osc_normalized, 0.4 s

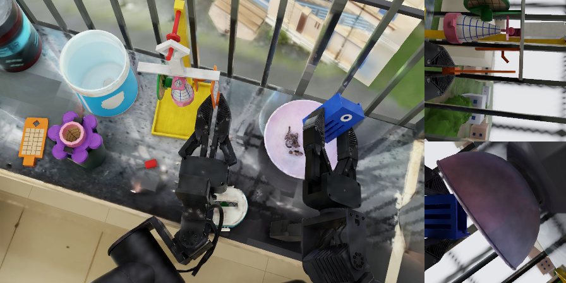R 399 -226 113, 95 -30 -12, 31 77 56, 56. L 478 -41 96, 93 -36 -1, -36 -93 7, 10. Camera 174 34 891, 28 -6 -96, -21 -98 0

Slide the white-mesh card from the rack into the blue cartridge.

[0.000, 0.000, 0.000, 0.000, 0.000, 0.000, 0.72, -0.231, 0.081, -0.010, 0.044, -0.017, -0.003, 1.00]
